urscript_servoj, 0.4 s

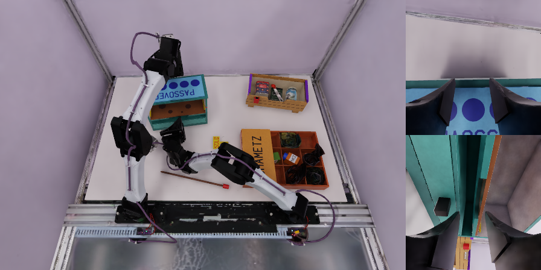R joints 64 151 98 47 54 -90, 394 165 82, 98 19 -6, 4 9 100, 42. L joints -17 123 129 -46 -20 -16, 551 190 252, 78 12 -61, 15 -99 1, 53. Camera -159 29 954, 49 3 -87, 1 -100 -2
servoj([1.1252, 2.6329, 1.7114, 0.8288, 0.9413, -1.5784]) # right
rq_move(137) # right
servoj([-0.2951, 2.1412, 2.2455, -0.8038, -0.3429, -0.2824]) # left
rq_move(104) # left

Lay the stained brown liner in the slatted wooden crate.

servoj([1.1366, 2.6314, 1.7385, 0.8908, 0.9886, -1.5728]) # right
rq_move(103) # left
